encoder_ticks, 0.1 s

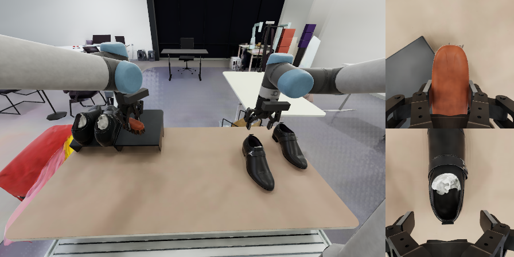R joints -184 -81 105 -114 -90 176, 530 -307 175, 0 0 -100, 0 100 0, 85. L joints -211 -81 100 -110 -90 93, 531 246 203, 0 0 -100, -84 55 0, 41. Camera -21 10 573, 81 -3 -59, -3 -100 1
-45,1128,3247,747,1022,4052,85,-348,1131,3191,799,1024,3102,41

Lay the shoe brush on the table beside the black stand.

-45,1128,3247,747,1022,4052,85,-411,1281,3070,771,1024,3124,0
